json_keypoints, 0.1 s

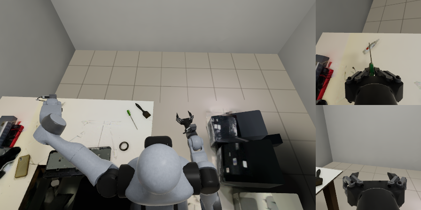R 541 -205 123, 96 14 -23, 14 -99 0, 90. L 569 765 157, 39 42 -82, 22 -90 -36, 15. Camera -142 3 1266, 55 -1 -83, -4 -100 -1
{"right": {"points": [425.9, -221.5, 151.4, 533.8, -150.8, 123.5, 549.1, -259.5, 123.3]}, "left": {"points": [522.2, 714.0, 254.8, 572.6, 749.3, 150.3, 564.9, 780.6, 162.9]}}

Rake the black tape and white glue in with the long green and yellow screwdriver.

{"left": {"points": [529.2, 720.8, 251.7, 577.5, 765.2, 150.8, 572.8, 783.1, 158.4]}}
